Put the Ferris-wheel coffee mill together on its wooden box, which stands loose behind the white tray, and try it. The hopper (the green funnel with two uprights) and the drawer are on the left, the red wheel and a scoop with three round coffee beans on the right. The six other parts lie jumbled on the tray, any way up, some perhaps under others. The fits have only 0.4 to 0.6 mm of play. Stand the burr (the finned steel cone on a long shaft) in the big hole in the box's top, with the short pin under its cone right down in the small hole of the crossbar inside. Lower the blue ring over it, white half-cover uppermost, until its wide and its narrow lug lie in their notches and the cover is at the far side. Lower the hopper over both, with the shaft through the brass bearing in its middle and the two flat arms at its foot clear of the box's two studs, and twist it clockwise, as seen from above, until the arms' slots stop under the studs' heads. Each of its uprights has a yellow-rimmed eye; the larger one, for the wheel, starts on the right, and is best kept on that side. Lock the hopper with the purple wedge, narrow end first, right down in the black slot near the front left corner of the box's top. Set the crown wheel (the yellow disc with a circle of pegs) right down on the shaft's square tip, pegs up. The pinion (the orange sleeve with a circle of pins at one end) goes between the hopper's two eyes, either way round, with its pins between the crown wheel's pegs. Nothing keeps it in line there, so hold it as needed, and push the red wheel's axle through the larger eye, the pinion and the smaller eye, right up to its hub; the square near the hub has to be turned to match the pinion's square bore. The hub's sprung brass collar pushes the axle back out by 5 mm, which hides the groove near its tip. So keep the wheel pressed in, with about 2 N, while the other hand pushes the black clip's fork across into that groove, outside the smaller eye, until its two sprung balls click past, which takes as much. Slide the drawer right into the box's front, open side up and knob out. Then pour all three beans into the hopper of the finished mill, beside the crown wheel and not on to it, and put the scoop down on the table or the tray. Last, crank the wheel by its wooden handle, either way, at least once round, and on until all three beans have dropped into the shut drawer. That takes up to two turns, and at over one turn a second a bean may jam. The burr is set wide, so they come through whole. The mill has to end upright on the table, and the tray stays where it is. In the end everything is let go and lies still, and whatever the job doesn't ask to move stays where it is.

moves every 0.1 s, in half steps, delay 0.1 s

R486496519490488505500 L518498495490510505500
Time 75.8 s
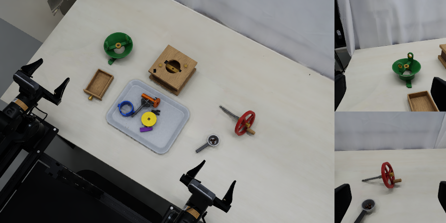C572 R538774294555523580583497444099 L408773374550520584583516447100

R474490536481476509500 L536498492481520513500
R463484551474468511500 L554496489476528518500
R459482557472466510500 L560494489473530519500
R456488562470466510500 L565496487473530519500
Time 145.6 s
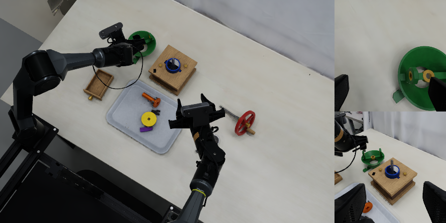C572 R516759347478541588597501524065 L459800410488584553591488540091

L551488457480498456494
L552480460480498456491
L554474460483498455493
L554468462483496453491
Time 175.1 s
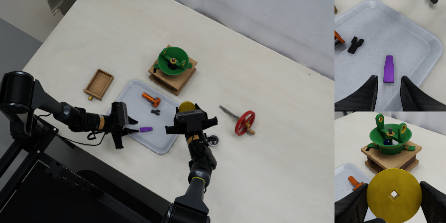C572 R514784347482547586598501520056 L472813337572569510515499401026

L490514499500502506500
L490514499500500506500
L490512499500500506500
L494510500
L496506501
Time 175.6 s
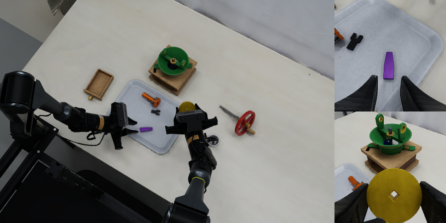C572 R514784347482547586598501520056 L471815337570570510515499401026

hold
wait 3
L504500501
L506498502
L506498502
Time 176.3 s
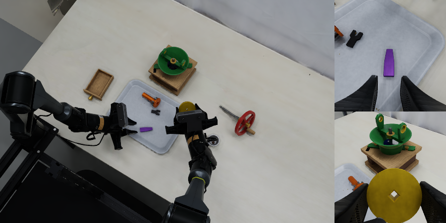C572 R514784347482547586598501520056 L471815337569571510515499401026

L508496502
L508496502
L508494502
L508494500
L508494500
L508494500
L506496500
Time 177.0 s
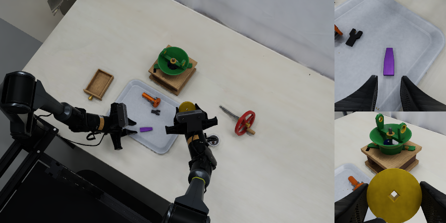C572 R514784347482547586598501520056 L471816337569572510515499401026

L504498501
hold
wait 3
L518518501500502500500
L534536504
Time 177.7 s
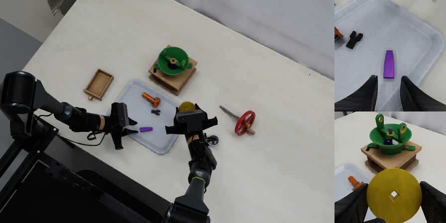C572 R514784347482547586598501520056 L471816337569571510515500401026

L539538504
L535530502
L525520501
L518514501
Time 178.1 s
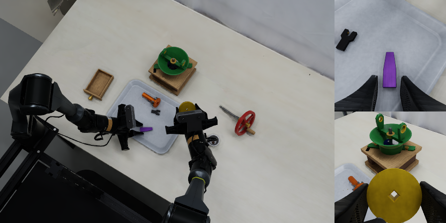C572 R514784347482547586598501520056 L476822338569572510513500401026

L508510500
L500510500
L496510499
L494510498
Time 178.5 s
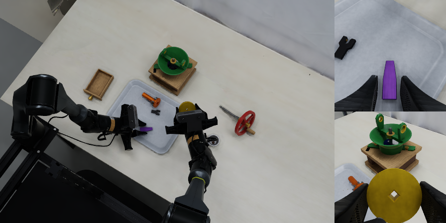C572 R514784347482547586598501520056 L479823338571570510514500401026

L494510498499500504481
L492510498499500504481
L492508498499500504491
L492508498499500504493
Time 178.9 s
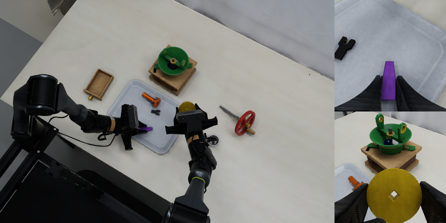C572 R514784347482547586598501520056 L479823338571570510514500401015

L494508498499500504493
L494508500499500502493
L494506500
L494504498
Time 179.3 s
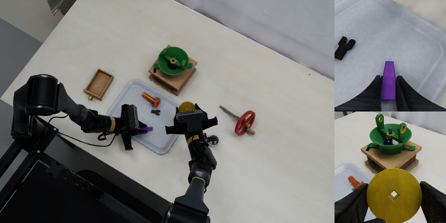C572 R514784347482547586598501520056 L479823338571570510514500401015

L494504500
L494504500
L494504500
L494502500
L494502500
L494500500
L494500498
L496500501
L496498501
L496496501
L496492499
L498486499
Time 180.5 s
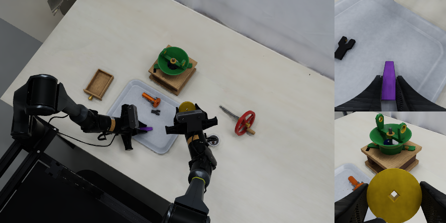C572 R514784347482547586598501520056 L479823338571570509514499401015

L500466500
L500448500
L506436500
L516430503501498490490
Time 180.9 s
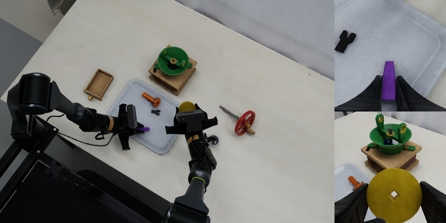C572 R514784347482547586598501520056 L476821338566574509513500401015

L520444504502498488490
L524458503502498488490
L527464502502498488490
L529464503500500485490
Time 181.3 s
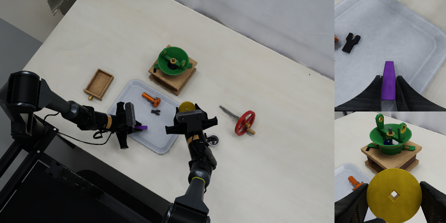C572 R514784347482547586598501520056 L475817338565576509514500401015

L529464501501500484490
L531464501501500484490
L527468502500498485490
L520476502501500490490
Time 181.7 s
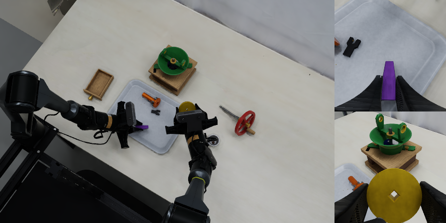C572 R514784347482547586598501520056 L476815338567574509514500401015

L510488501500500494490
L504496499
hold
hold
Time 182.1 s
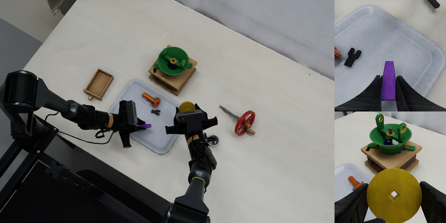C572 R514784347482547586598501520056 L478813338570571510514499401015

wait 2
L498502514491486501490
L497500529482474503490
L495500538475464505490
L491502543471458506490
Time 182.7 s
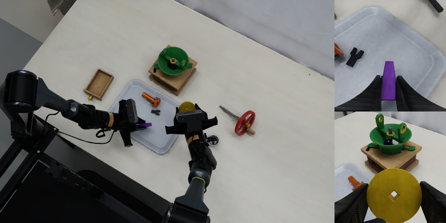C572 R514784347482547586598501520056 L479813340569571511521495402015

L489504543471456506490
L488504540469456505490
L488502540469456505490
L486502538467458505490
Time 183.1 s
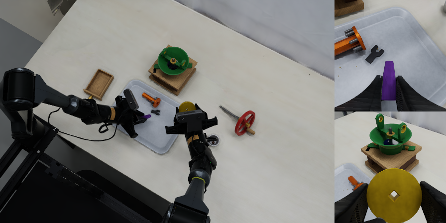C572 R514784347482547586598501520056 L478812347565574516543481412015

L487502536467458505490
L486502533468458503490
L486500531470460503490
L487500529468458503490
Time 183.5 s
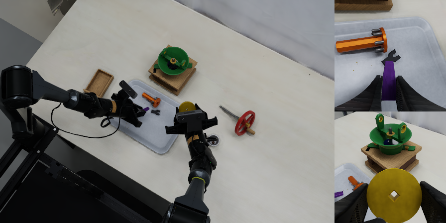C572 R514784347482547586598501520056 L477812353561577518562468428015

L485500527468458501490
L485498527468458501490
L486498525466458500490
L487496523466460500490
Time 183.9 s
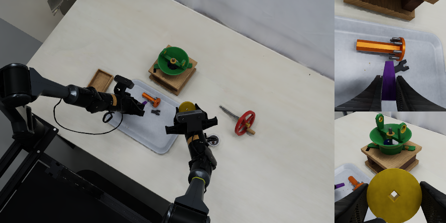C572 R514784347482547586598501520056 L476811358557580520576457451015

L487496521466460500490
L485496521466460500490
L488496519465460498490
L486494517465460498490
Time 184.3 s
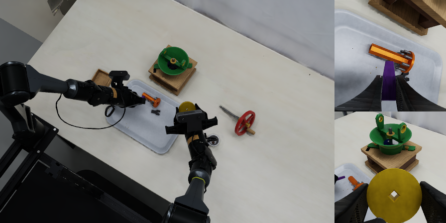C572 R514784347482547586598501520056 L474810363554582519583450477015

L489494515465460498490
L489492515465460498490
L490490514465462498490
L490490514466462496490
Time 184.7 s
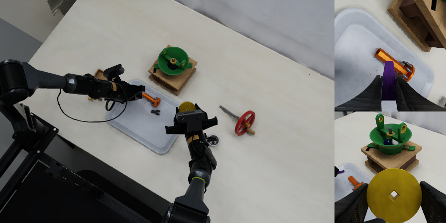C572 R514784347482547586598501520056 L473808366553583517584446507015

L490490512468464496490
L491488510466464496490
L493486510464462495490
L493486510464462495490
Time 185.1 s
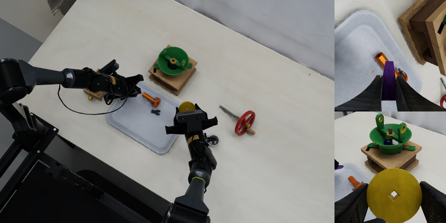C572 R514784347482547586598501520056 L472806370552584515578446532015

L493484508464464493490
L493484508463464493490
L494482506463464493490
L496480505463464493490
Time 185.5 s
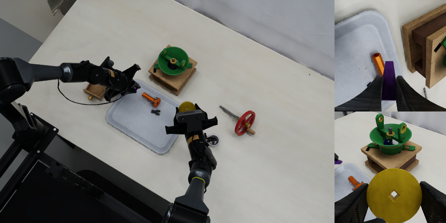C572 R514784347482547586598501520056 L472803373553584511566451557015

L502482507463464493490
L509482511461466490490
L518484516461466490490
L528490519459466490490
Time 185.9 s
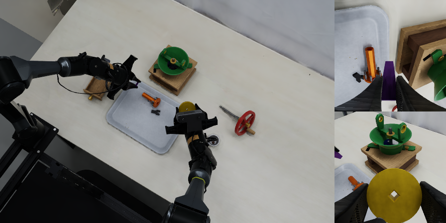C572 R514784347482547586598501520056 L473799376556582508549459577015

L531496522459466491490
L531498522457468491490
L533496523457468489490
L532496525457470489490
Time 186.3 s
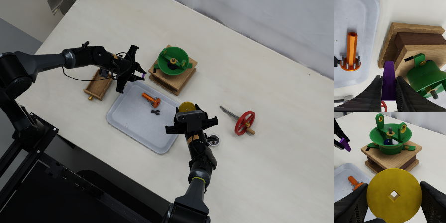C572 R514784347482547586598501520056 L478796382561579506529471591015

L531496522459472490490
L528496519463476491490
L523498513467480492490
L513502504476488495490
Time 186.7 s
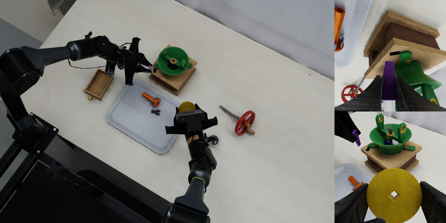C572 R514784347482547586598501520056 L483795388565576503511487598015

L510508503480492496490
L508512500480494496490
L510512503480494496490
L510512503480494496490
